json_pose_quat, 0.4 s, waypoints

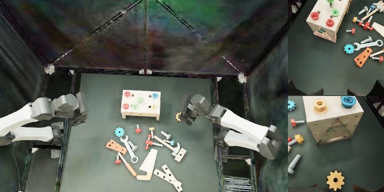R 137 -242 86, 26 63 -73, 94 -33 5, 74. L 65 274 224, 19 -55 -81, -94 -34 0, 48. Camera -274 -38 1347, 38 1 -93, 2 -100 0
{"right": {"position": [0.137, -0.242, 0.086], "rotation": [0.193, -0.752, -0.547, -0.312], "gripper": 0.074}, "left": {"position": [0.065, 0.274, 0.224], "rotation": [0.177, 0.779, -0.548, 0.249], "gripper": 0.048}}

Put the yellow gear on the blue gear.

{"right": {"position": [0.132, -0.252, 0.064], "rotation": [0.189, -0.762, -0.544, -0.296]}, "left": {"rotation": [0.178, 0.779, -0.548, 0.249], "gripper": 0.049}}
